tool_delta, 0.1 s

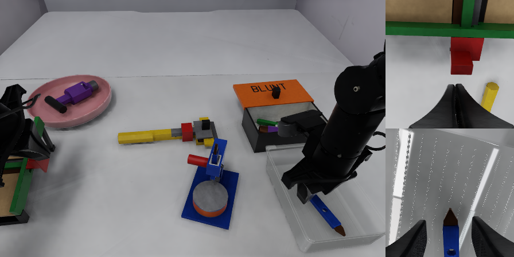R 220 402 275, -1 100 0, 93 0 36, 42. L -252 322 293, 21 94 28, -16 -25 95, 0. Camera 427, 0 67 74, 100 0 0

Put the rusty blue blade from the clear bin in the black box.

R494502509499498500499 L500500500500500500500
